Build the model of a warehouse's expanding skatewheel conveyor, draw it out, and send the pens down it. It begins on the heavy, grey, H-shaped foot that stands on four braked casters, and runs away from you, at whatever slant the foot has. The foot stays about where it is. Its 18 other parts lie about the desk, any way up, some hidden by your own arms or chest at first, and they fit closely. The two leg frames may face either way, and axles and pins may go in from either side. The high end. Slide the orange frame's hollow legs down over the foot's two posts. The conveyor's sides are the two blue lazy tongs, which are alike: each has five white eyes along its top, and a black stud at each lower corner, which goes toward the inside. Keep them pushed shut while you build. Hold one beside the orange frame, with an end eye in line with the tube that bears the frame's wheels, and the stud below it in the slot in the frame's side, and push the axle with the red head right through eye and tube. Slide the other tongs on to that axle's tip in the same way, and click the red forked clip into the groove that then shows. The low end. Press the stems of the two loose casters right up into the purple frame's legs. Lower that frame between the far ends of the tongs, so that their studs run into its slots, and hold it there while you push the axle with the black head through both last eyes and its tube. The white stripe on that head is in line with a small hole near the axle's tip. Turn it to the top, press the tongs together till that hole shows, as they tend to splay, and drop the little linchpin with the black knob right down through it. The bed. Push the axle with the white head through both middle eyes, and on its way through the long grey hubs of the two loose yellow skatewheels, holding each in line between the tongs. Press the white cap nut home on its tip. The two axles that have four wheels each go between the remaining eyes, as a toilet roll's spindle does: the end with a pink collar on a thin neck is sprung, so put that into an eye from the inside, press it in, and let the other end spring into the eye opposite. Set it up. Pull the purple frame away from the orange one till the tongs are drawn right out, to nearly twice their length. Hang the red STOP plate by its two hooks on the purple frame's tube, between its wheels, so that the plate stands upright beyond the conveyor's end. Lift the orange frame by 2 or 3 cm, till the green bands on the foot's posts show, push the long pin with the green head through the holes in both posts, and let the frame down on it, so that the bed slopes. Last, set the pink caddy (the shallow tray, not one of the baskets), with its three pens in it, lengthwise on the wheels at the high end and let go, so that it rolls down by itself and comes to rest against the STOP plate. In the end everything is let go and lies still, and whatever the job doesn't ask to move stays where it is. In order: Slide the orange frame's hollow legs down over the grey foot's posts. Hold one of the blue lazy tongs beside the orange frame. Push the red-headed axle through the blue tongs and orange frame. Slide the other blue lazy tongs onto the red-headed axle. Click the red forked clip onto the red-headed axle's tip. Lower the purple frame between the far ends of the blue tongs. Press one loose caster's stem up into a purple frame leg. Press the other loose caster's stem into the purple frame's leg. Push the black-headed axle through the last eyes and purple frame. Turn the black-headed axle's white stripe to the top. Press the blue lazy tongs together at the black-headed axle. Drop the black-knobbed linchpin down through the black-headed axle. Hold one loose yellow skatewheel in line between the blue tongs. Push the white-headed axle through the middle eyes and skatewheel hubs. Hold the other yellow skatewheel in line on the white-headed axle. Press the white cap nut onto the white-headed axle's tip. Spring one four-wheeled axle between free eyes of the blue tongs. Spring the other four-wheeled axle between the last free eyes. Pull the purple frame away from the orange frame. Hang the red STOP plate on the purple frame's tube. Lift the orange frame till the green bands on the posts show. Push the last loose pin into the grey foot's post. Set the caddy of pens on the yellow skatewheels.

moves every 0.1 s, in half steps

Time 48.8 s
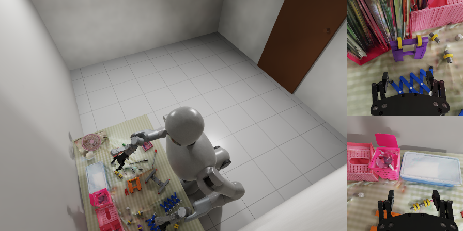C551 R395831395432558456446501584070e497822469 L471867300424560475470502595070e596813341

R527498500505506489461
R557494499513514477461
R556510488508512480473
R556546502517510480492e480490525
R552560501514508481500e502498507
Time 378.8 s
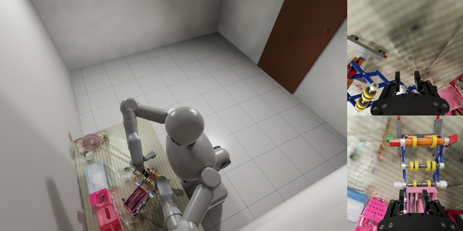C551 R451832379504600504579499439033e434732446 L485854345500600500495500400027e511749282

done
